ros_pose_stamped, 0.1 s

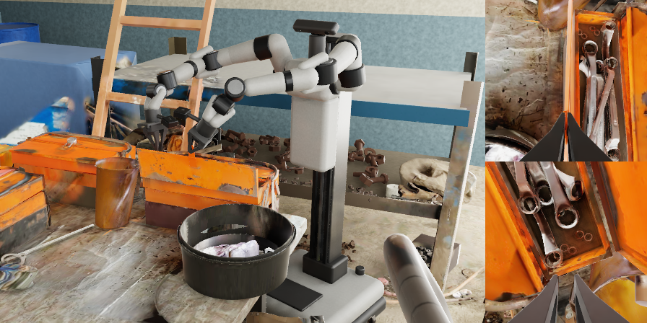R 513 -284 275, 2 18 -98, 100 -5 1, 13. L 544 -82 318, 9 -59 -80, -94 -33 14, 2. Camera 1678 1152 887, -70 -63 -34, -67 75 0
right_pose: {position: {x: 0.5130, y: -0.2841, z: 0.2752}, orientation: {x: -0.720, y: -0.688, z: -0.067, w: 0.058}}
right_gripper: {position: 0.0135}
left_pose: {position: {x: 0.5442, y: -0.0818, z: 0.3183}, orientation: {x: 0.786, y: -0.532, z: 0.213, w: 0.233}}
left_gripper: {position: 0.0020}

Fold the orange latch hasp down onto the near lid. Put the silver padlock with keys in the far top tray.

right_pose: {position: {x: 0.4953, y: -0.3307, z: 0.2746}, orientation: {x: -0.796, y: -0.597, z: -0.080, w: 0.056}}
right_gripper: {position: 0.0398}
left_pose: {position: {x: 0.5423, y: -0.0822, z: 0.3164}, orientation: {x: 0.785, y: -0.533, z: 0.212, w: 0.234}}
left_gripper: {position: 0.0000}
